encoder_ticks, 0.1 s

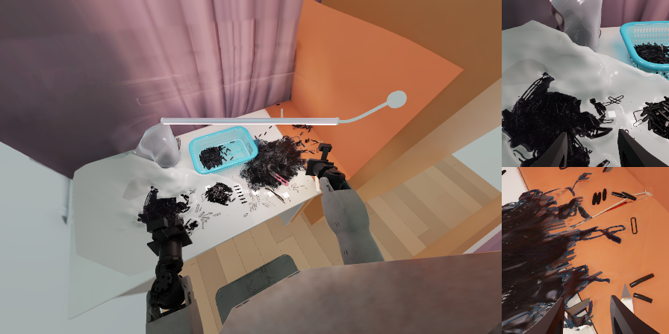R joints 20 -1 -17 117 -24 -44 -19, 454 -410 73, 71 -32 -63, -47 -88 -9, 35. L joints -34 4 -3 -131 2 29 0, 422 193 161, 92 -8 -37, -8 -100 0, 38. Torso joints -298. Base. Head -26 58. Camera 179 27 742, 47 -22 -85, -42 -91 1
2279,2042,1856,3376,1780,1552,1827,35,1663,2098,2015,556,2071,2378,2044,38,-298,0,0,2048,1752,2704

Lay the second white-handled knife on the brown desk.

2348,2045,1855,3415,1739,1574,1817,35,1663,2098,2015,556,2071,2378,2044,40,-298,0,0,2048,1752,2705
